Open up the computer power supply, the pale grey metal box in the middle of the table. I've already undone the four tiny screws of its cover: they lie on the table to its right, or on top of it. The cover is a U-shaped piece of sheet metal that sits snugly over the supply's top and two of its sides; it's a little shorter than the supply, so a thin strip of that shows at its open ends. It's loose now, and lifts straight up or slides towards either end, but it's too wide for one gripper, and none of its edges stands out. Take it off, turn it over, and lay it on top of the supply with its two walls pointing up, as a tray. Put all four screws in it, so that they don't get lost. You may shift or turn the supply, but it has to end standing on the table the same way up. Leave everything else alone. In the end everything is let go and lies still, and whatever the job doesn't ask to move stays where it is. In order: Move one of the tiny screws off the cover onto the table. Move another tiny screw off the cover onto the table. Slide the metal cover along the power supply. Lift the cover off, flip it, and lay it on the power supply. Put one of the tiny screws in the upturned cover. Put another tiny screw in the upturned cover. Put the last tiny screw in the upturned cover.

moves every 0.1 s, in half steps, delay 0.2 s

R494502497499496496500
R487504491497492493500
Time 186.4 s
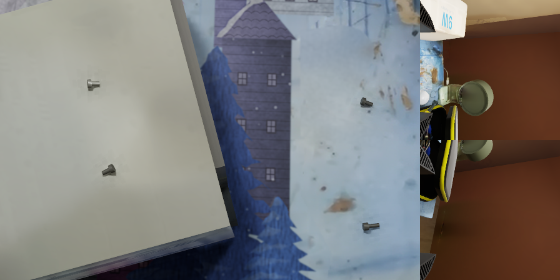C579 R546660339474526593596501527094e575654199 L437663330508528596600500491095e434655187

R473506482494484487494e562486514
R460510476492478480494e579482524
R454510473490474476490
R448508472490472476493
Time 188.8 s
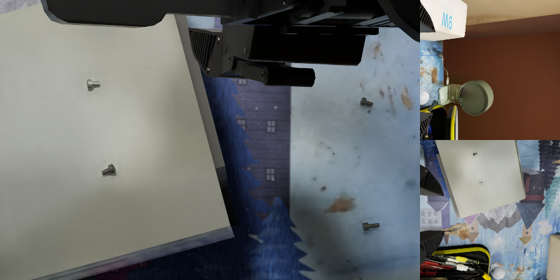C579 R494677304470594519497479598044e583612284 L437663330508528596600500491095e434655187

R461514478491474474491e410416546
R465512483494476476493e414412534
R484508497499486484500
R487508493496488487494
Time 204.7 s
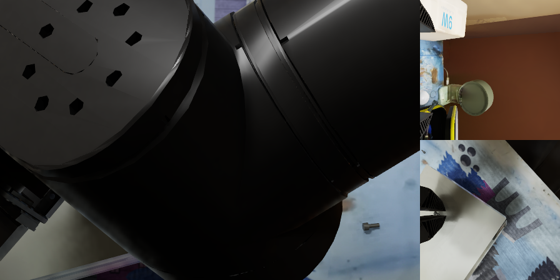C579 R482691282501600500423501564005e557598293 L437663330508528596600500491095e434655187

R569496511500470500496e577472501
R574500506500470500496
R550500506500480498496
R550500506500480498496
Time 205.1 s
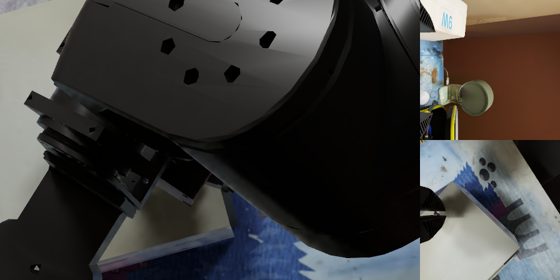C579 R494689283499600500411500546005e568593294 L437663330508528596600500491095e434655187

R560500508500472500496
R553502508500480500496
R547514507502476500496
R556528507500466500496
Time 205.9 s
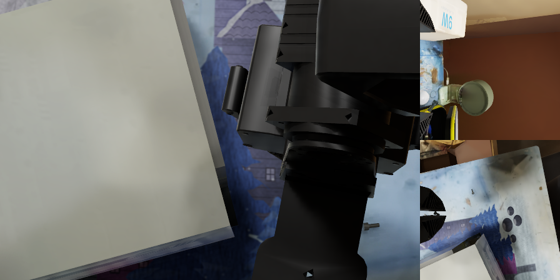C579 R512694285500600500401500515005e584584291 L437663330508528596600500491095e434655187

R530544504500480498496
R525546507500478500496e500518500
R528544503498480498496e500520500
R520532504500486498496
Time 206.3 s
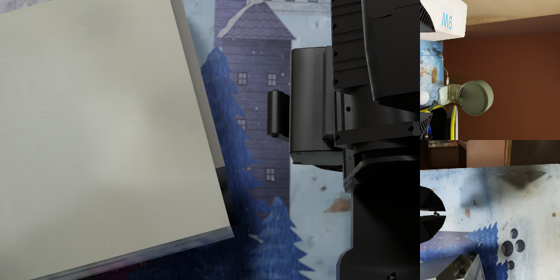C579 R518703286499600500400499497005e584585291 L437663330508528596600500491095e434655187

R512526502500490500496
R508524500500492500496
R510522502500494500496
R506518499498494500496
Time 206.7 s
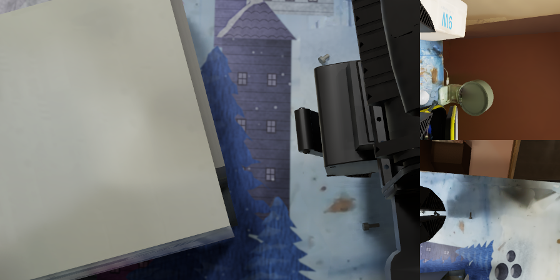C579 R521710287500600500401500486005e583588291 L437663330508528596600500491095e434655187

R506516501
R504514503500496500496
R504514501
R502516500
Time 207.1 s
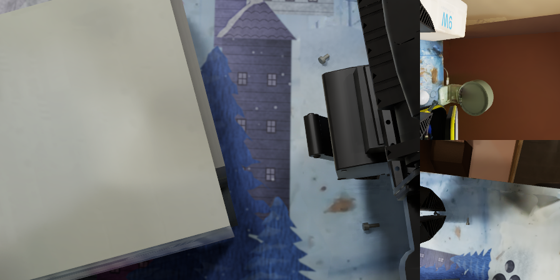C579 R523713287500600500401500483005e582589291 L437663330508528596600500491095e434655187

R500510500
R500504500
hold
hold
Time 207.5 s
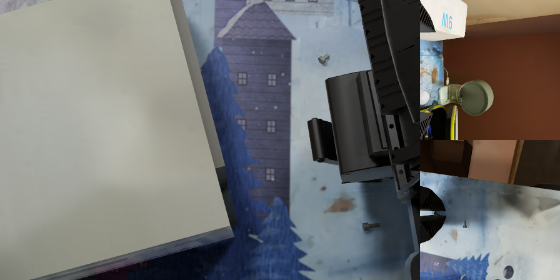C579 R523715287500600500401500483005e582590291 L437663330508528596600500491095e434655187

R498502502500500500514
R498502502500500500514
R500500500500500500511
R500500500500500500505
hold
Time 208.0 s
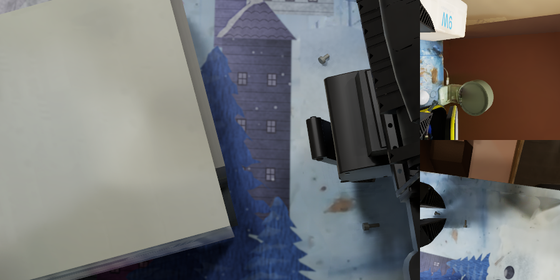C579 R523715287500600500402500483016e582590291 L437663330508528596600500491095e434655187

hold
hold
R498490500499500504500
R498478500498498510500
R498454502496496522506
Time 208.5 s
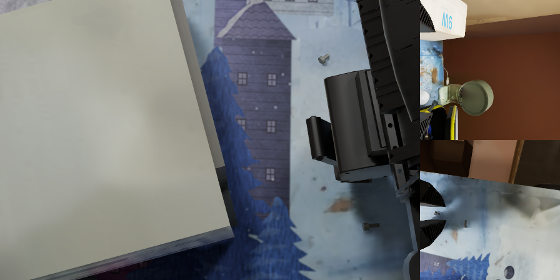C579 R523715287499600500402499483017e583590291 L437663330508528596600500491095e434655187

R497436504494496529506
R489438514494498531518
R475446522493496533516
R460462537495496536533
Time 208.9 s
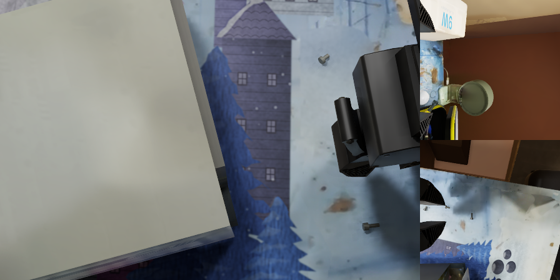C579 R521705287482598495404481481023e591584288 L437663330508528596600500491095e434655187

R450474549495498534527
R469488533497500518518
R463498523496498520523
R444500516494496529518e489536506
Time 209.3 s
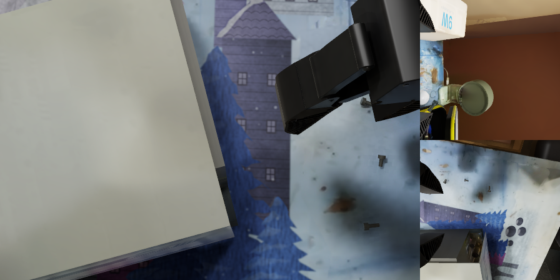C579 R513698293460591490411458480055e595583286 L437663330508528596600500491095e434655187

R462502515496498520513e493530503
R467506502497498516511
R464506497497498518508
R467508493497498516506
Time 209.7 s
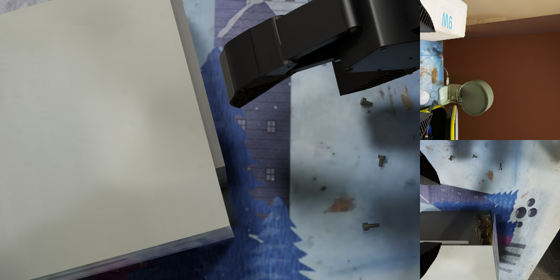C579 R503698295444582486421443480076e593588287 L437663330508528596600500491095e434655187

R472508497498498512500
R478506498498498510500
R484504499498500508500
R486504499499500506500
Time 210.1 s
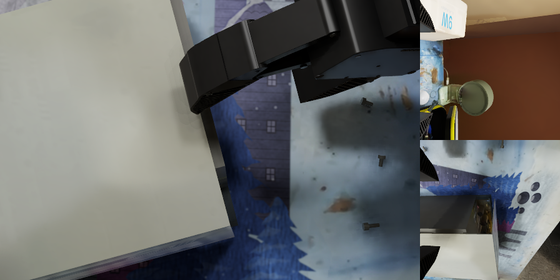C579 R498699294437576483427435480081e591592287 L437663330508528596600500491095e434655187

R484502499499498506500
R484502499499498506500
R486504497499500506500
R490504498501500506500
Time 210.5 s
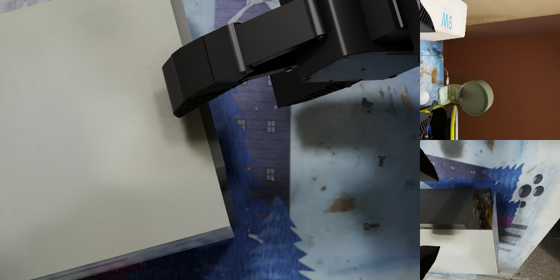C579 R494699293434572482430431480081e590594288 L437663330508528596600500491095e434655187

R494502501
hold
hold
hold
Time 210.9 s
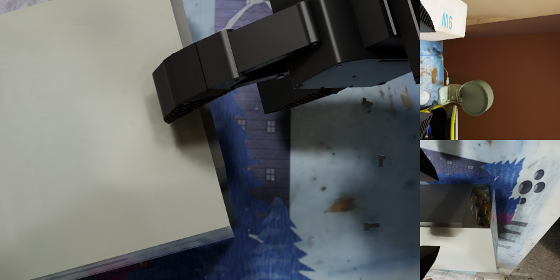C579 R493700293432571481432429480081e589596288 L437663330508528596600500491095e434655187

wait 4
R500502500
R498504500
R492510498
R488514500498500498500
R490518498
R492518500
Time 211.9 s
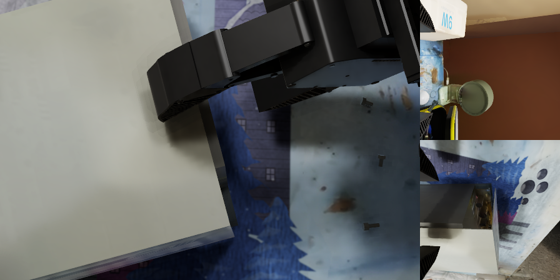C579 R492702293432571482432430480081e587597288 L437663330508528596600500491095e434655187

R498518500
R500516500
R508514500
R512510500
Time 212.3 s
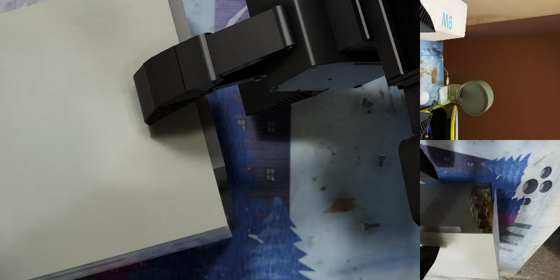C579 R490704293432571481432429481083e585599289 L437663330508528596600500491095e434655187

R524510503
R531510506
R527510505
R526510505
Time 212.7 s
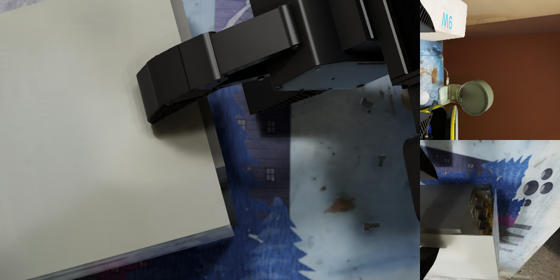C579 R491704293431570481433429481084e586599288 L437663330508528596600500491095e434655187

R526510505
R527510505
R527510505
R527510505
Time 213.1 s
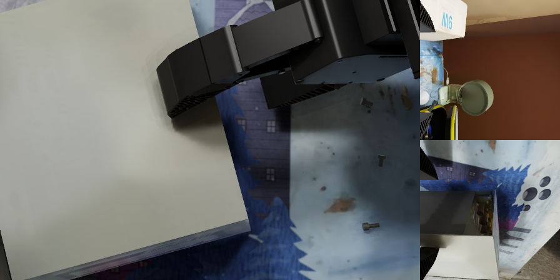C579 R494704294431570481433429481084e587598288 L437663330508528596600500491095e434655187

R526510503
R520510502
R516510501
R514510501
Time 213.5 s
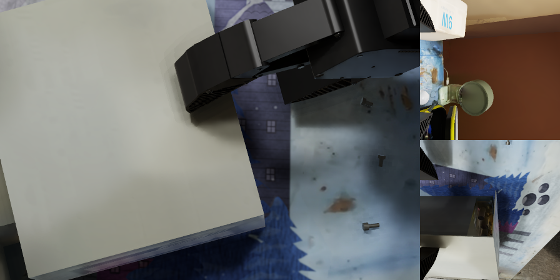C579 R496704295431570481433429481084e588598288 L437663330508528596600500491095e434655187

R514510501
R514510501
R514510501
R514510501
R514510501
R514506501
R514502501
R513494498500500500500
R509486498498498502500
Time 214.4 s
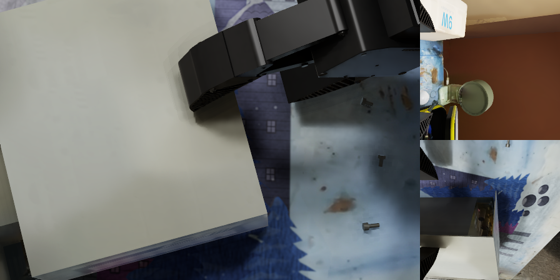C579 R497704295431570481432429481084e588598287 L437663330508528596600500491095e434655187

R503484496493498515489
R500484500493500527489
R508492500490502531480
R506492499489502535485
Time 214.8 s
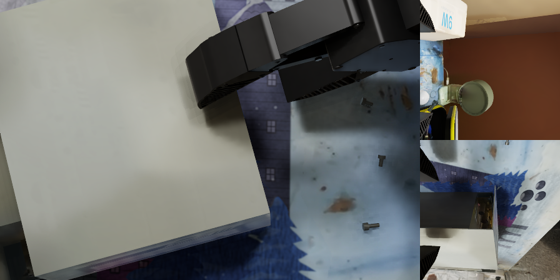C579 R497701295426564479439423482079e590598287 L437663330508528596600500491095e434655187

R506494501489502535478
R504496499489500535484
R502494500489500535478
R504496499490500533485
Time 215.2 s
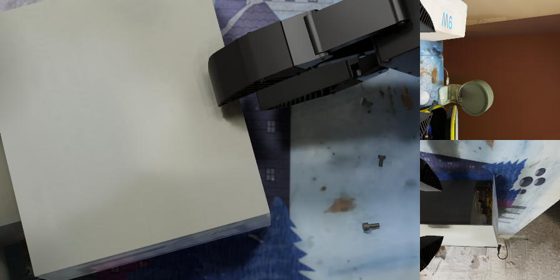C579 R498698295412540475462408488056e590605285 L437663330508528596600500491095e434655187

R504496499490500533479
R502496498489500535485
R502498500491502527484
R502502500495502517490
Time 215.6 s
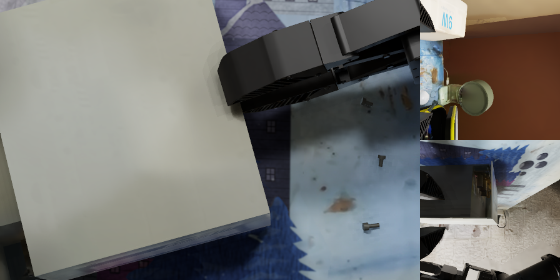C579 R498695294404509472492400497030e583616283 L437663330508528596600500491095e434655187

R502502500498500508474
R500504500500500502477
R502500500500500500487
R502508500
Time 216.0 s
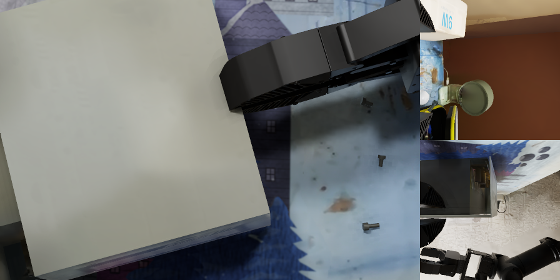C579 R498694294404500472501400500002e579621281 L437663330508528596600500491095e434655187

R502508500
R504508501
R504494501
R502480500
R502444500
R500412502e565446500
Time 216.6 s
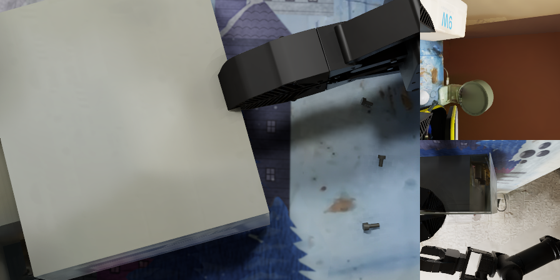C579 R498693294404502472498400499002e583618282 L437663330508528596600500491095e434655187

R497392504e570440497
R495388503
R500400502493500503498
R506416501488500500498
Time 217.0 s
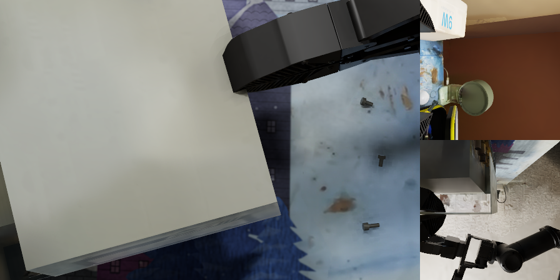C579 R499678294404503472497400499002e592610282 L437663330508528596600500491095e434655187

R511450504484500497498
R513474507482500497498
R515492505482500497498
R513494505484502497498
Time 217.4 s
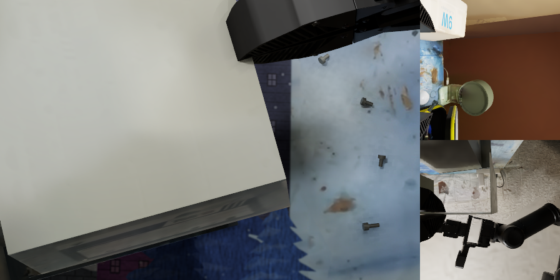C579 R501664295404501472496401510002e598602282 L437663330508528596600500491095e434655187

R507494503490502498498
R509494504490500498498
R511494506484500497498
R509496506488502498498
